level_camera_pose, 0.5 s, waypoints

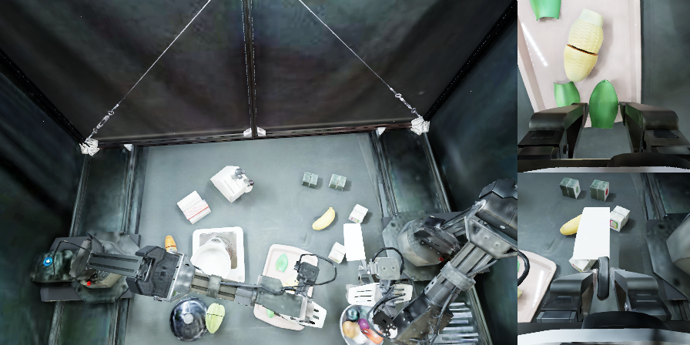R 266 895 124, -4 70 71, 100 2 4, 14. L 67 963 22, 0 100 1, 93 0 -37, 33. Camera 1009, -2 91 42, 100 2 0
R566724281496570571600502504014 L517741255500600501593500463033

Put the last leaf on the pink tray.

R566724281496570572600502504000 L518747255500600499596500473047
